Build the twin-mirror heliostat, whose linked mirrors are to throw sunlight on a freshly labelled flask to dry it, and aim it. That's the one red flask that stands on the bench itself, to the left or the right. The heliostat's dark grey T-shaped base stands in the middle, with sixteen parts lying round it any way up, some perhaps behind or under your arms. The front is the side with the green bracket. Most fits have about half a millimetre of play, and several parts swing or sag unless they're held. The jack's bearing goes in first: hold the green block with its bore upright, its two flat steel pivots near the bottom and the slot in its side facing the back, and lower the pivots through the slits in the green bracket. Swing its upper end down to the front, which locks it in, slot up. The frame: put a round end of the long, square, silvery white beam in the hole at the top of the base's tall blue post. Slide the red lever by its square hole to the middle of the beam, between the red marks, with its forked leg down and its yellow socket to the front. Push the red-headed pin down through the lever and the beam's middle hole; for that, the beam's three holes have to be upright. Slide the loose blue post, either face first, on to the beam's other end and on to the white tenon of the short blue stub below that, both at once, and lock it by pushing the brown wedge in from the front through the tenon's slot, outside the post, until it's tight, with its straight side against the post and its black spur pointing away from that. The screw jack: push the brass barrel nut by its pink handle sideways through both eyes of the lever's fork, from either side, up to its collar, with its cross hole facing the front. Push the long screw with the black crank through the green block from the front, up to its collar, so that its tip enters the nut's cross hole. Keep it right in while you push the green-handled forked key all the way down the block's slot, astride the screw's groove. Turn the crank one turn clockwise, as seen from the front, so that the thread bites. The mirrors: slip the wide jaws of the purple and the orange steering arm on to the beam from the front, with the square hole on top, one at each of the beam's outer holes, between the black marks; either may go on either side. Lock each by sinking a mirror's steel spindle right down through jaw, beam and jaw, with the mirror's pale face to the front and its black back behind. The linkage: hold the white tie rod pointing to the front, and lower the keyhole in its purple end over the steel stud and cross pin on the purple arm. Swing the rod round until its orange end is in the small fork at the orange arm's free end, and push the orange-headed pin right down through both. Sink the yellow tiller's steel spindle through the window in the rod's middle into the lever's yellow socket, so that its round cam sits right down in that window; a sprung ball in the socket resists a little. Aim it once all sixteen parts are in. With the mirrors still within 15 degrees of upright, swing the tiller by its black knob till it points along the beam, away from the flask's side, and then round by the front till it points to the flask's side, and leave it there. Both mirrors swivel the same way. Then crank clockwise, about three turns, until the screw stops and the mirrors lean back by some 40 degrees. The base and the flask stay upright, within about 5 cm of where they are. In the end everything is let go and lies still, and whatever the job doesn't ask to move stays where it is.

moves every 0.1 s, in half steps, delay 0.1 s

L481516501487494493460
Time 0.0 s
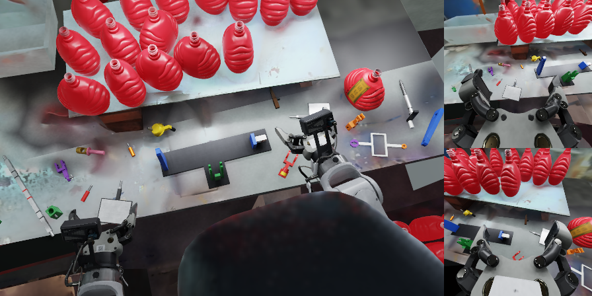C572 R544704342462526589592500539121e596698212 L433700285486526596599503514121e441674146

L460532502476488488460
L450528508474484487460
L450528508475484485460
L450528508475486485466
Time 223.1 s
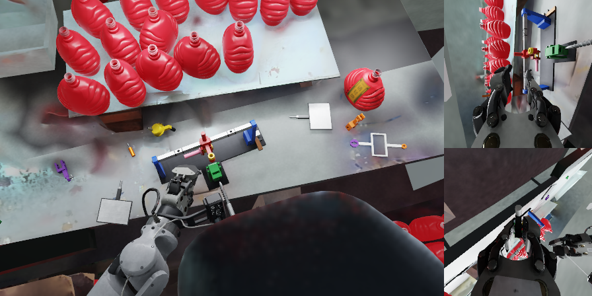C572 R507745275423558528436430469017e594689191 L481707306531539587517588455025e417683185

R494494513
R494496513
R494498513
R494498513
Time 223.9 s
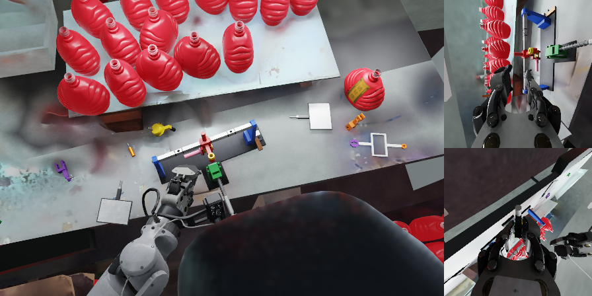C572 R505744280423558528436430469017e592692194 L481707306531539587517588455025e417683185

R494498513
R494498513
R494498513
R494498513
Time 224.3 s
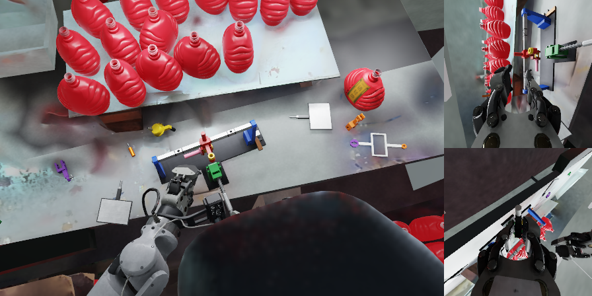C572 R504744282423558528436430469017e591693196 L481707306531539587517588455025e417683185

R494498513
R494498515
R494496513
R493496513
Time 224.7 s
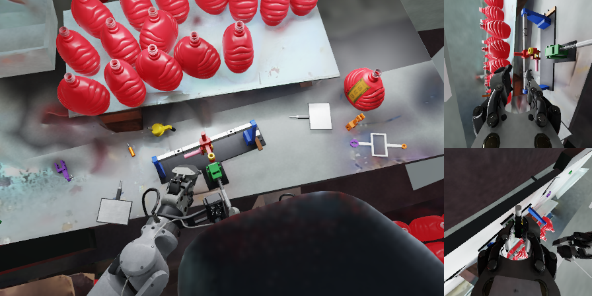C572 R504744284423558528436430469017e590694198 L481707306531539587517588455025e417683185

R492498514
R494498513
R494498513
R494498515
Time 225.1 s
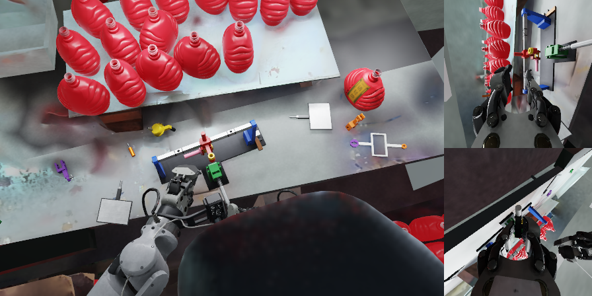C572 R503743287423558528436430469017e589695200 L481707306531539587517588455025e417683185

R494496513
R494496513
R494498515
R494498513
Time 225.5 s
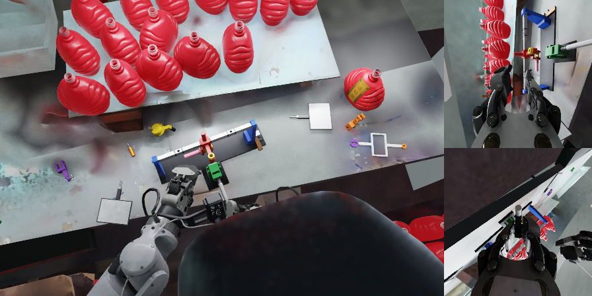C572 R502743289423558528436430469017e588696202 L481707306531539587517588455025e417683185

R496498507
R497498503
hold
hold
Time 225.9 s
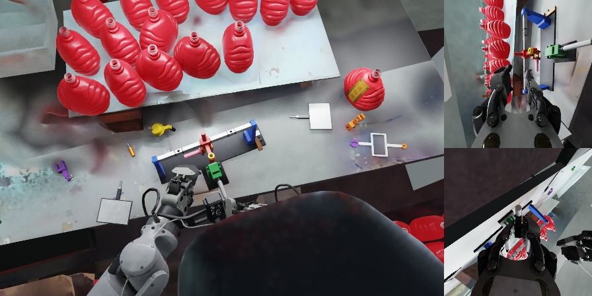C572 R501743290423558528436430469017e587697204 L481707306531539587517588455025e417683185

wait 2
R498496506
R496494509498500501490
R495494511496500499490
R496494514496502499490
R496492515496502499490
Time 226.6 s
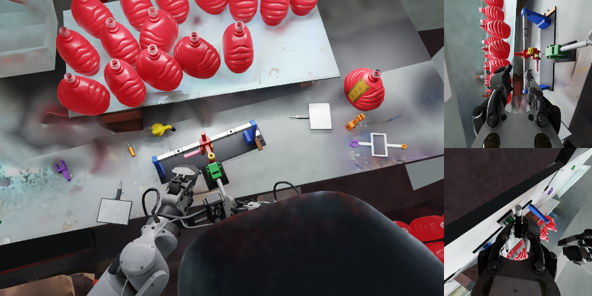C572 R500742292424559527436429471017e586698205 L481707306531539587517588455025e417683185

R494494513
R494494513497500497490
R494494513495500497490
R494494513
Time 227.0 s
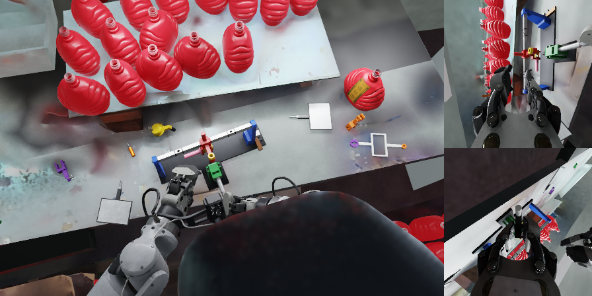C572 R499741294425561525434429474017e584699208 L481707306531539587517588455025e417683185

R498498508
hold
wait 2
R498498508
R497498512
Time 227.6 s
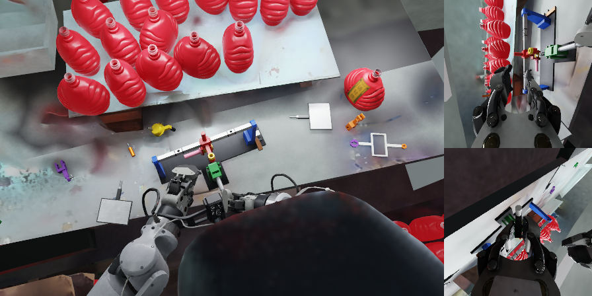C572 R499741295425561525434429474017e584700210 L481707306531539587517588455025e417683185

R497498512
R495498511
R494498513
R495498511
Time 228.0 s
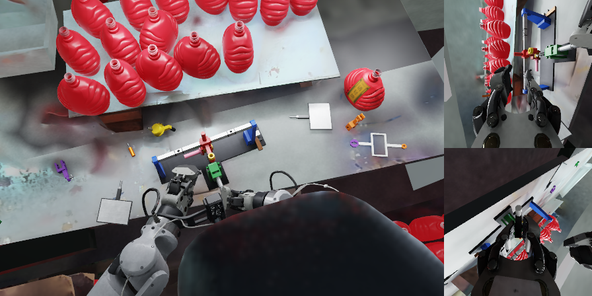C572 R498741297425561525434429474017e583700212 L481707306531539587517588455025e417683185

R495498511
R494498513498500499490
R496498509
R495498511
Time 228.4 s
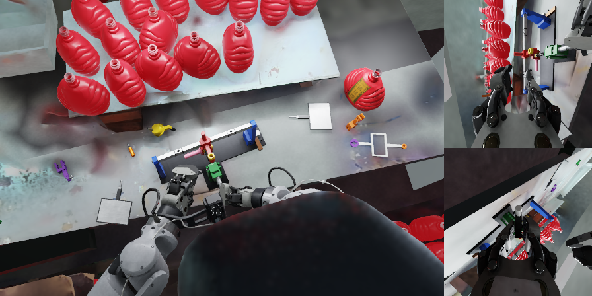C572 R497741299425562524434429475017e581701214 L481707306531539587517588455025e417683185

R494498513
R496498509
R496500509502500501490
R494500513504500501490
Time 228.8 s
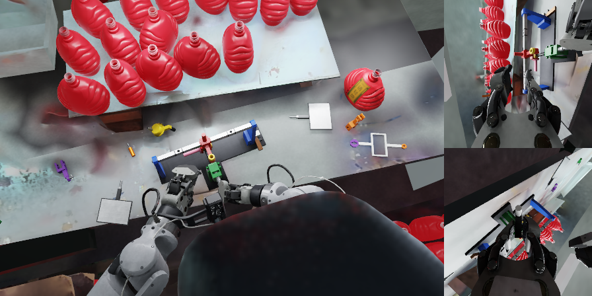C572 R496741301425562524434430475017e581701216 L481707306531539587517588455025e417683185

R495500511
R498500506
hold
hold
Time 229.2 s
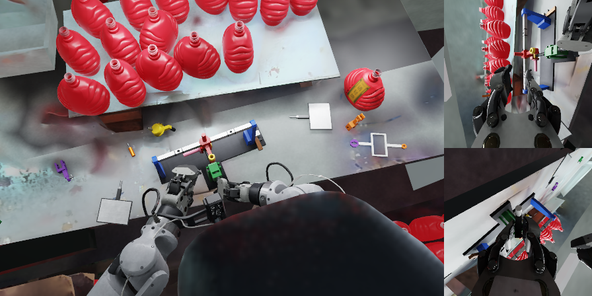C572 R496741303425561525434430474017e580701217 L481707306531539587517588455025e417683185

hold
R500498500500500500514
R500498500500500500511
R500498500500500500508
hold
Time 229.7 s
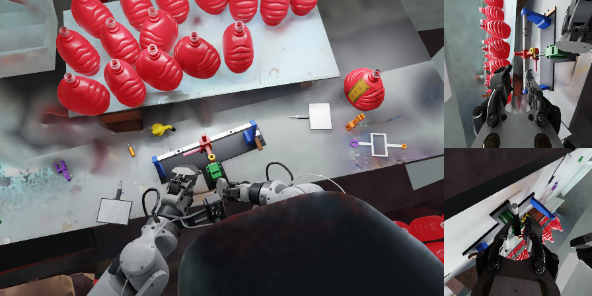C572 R496741303425561525434430474026e580701217 L481707306531539587517588455025e417683185

hold
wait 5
R516488494 L470504494498488493500
R532476490 L441508489496476484500
R528484495 L456510488496482491500
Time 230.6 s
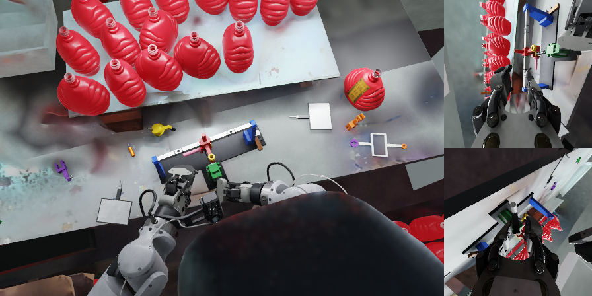C572 R497738302425561524434429474027e581701216 L477708305528538588523587456025e417683183

R529484483 L456510488496482491500
R536476466 L441508489498476485500
R530480471 L449510489497482489500
R523486459 L454510488497482489500
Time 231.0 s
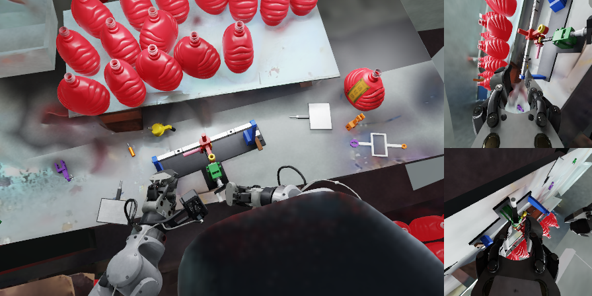C572 R503734298425561525434429474027e585700211 L467710303518538591537583458025e417681176

R522484442 L443508489498476485500
R521488444 L447510488495480488500
R512496470 L443512487495478486500
R506502491 L433510488496474484500
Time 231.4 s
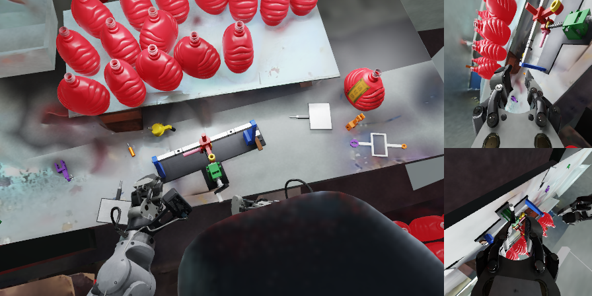C572 R506731289425561525434429474027e589696203 L456711301508539592550578462025e418680171

R504502501 L449512489497480489500
L449510491497480489500
L438516486496476484500
L447512490497480489500
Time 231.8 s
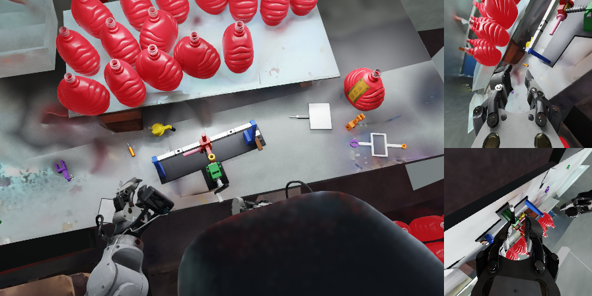C572 R506731288425561525434429474027e589696202 L445713299498541591563571470025e420679167

L447516488495480486500
L435516487496474482500
L445514488497478489500
L447514488497480489500
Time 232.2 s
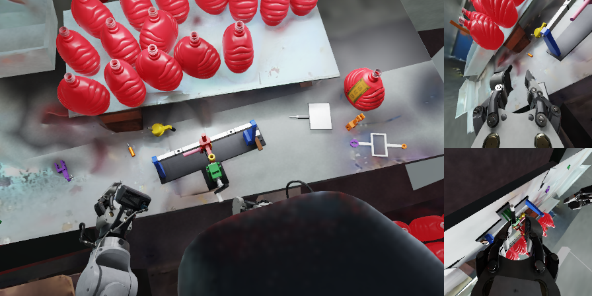C572 R507731288425561525434430474027e590696202 L434716297488543589574564479025e422678164

L437516488496476484500
L447514490497480489500
L447514490497478489500
L438520486494474484500
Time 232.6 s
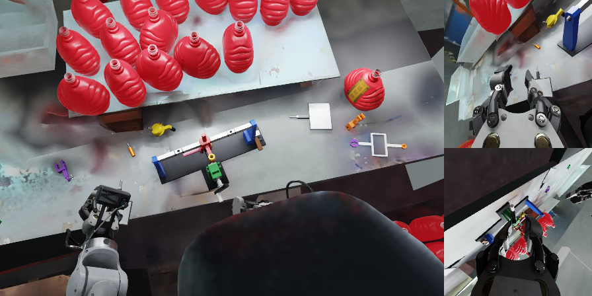C572 R507731288425561525434430474027e590696202 L423718295479547586582556489025e424679163

L447514488497480489500e504502501
L447514490497480489500
L437520488496476484500
L445512490497478489500
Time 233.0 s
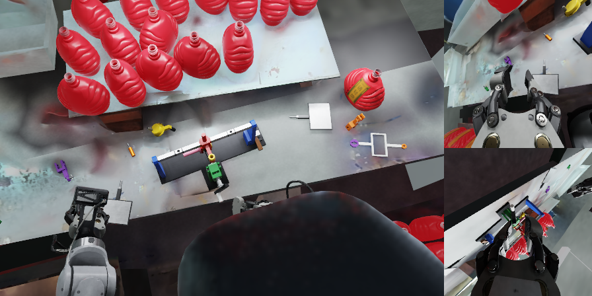C572 R507731288425561525434430474027e590696202 L412722293471552580588547501025e426680163

L447514490497478489500
L439518490498476483500
L447514490499480487500
L445514490497478489500
